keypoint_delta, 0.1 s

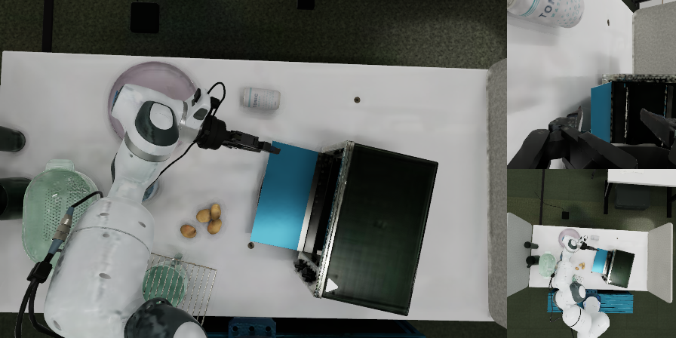R 66 839 82, 86 47 -21, 46 -88 -10, 82. Camera 935, 3 100 4, 100 -3 0

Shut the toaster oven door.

R520509495498503500501495499
